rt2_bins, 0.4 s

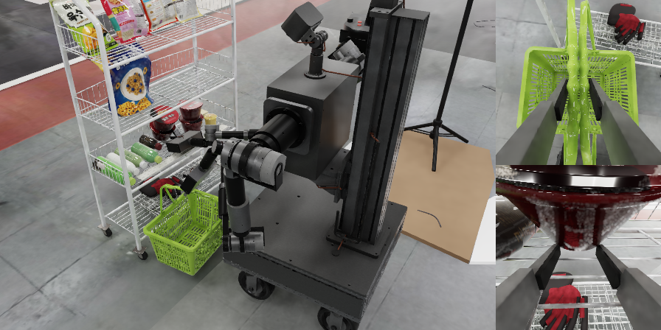R 843 -159 388, 95 -13 -30, -14 -99 0, 41. L 515 123 393, 49 3 -87, 7 -100 1, 23. Base. Camera -426 1233 1505, 42 -71 -56, -86 -51 0

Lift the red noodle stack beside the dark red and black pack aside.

0 126 129 127 126 128 129 184 128 128 128 128 128 128 205 128 128 128
